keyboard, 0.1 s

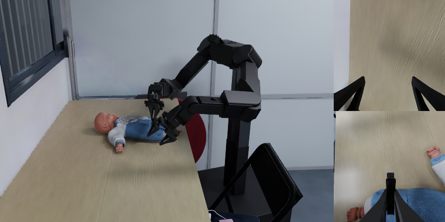R -73 651 1665, -7 76 -64, -99 2 13, 11. L -51 628 1359, -70 71 1, 69 67 26, 74. Camera 794, 0 34 94, 100 0 0

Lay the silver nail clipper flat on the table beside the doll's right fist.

R> d11 f7 s22 k1 q2 x7
